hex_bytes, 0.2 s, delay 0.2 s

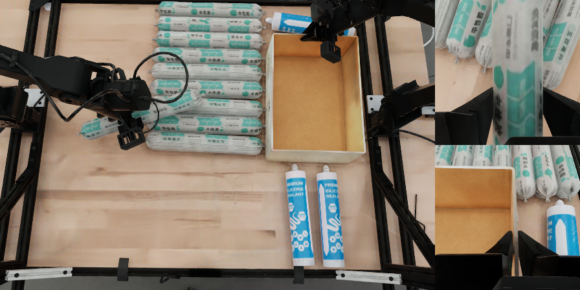R 225 813 494, -63 78 3, 4 -1 100, 3. L -183 830 290, 29 95 11, 33 1 -94, 42. Camera 915, 1 97 25, 100 -1 0

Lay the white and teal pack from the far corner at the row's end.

800800800800800800FFF7B197E7F07967FD94CFFF
